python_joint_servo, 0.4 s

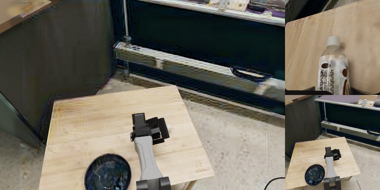R joints 5 137 114 -34 36 79, 585 -18 39, 48 -55 -68, -87 -22 -43, 73. Camera 151 71 856, 65 -6 -76, -6 -100 3
arm.servo_j([0.080, 2.394, 1.984, -0.596, 0.629, 1.383])
arm.gripper.move(0.073)

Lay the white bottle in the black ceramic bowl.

arm.servo_j([0.079, 2.403, 1.979, -0.571, 0.607, 1.366])
